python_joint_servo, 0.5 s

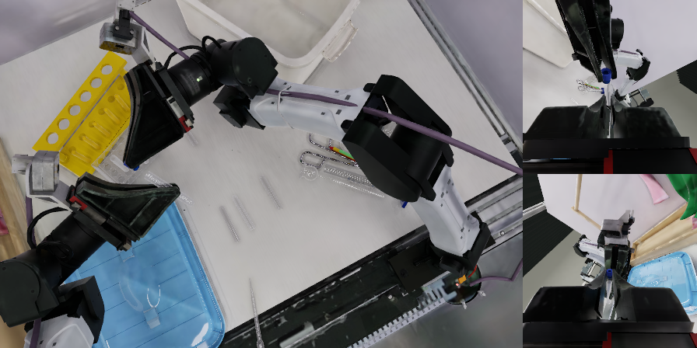R joints 30 134 95 81 -70 98, 347 95 279, -25 94 24, 47 33 -82, 11. L joints -11 90 34 71 63 -68, 292 80 243, 26 -96 13, -59 -6 80, 10. Camera 156 9 757, 18 -10 -98, -47 -88 1
right.servo_j([0.525, 2.336, 1.650, 1.408, -1.217, 1.704])
right.gripper.move(0.011)
left.servo_j([-0.187, 1.565, 0.601, 1.242, 1.102, -1.193])
left.gripper.move(0.010)

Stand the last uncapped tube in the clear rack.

right.servo_j([0.470, 2.156, 1.477, 1.127, -1.198, 1.399])
right.gripper.move(0.000)
left.servo_j([-0.157, 1.497, 0.594, 1.044, 1.043, -0.933])
left.gripper.move(0.000)
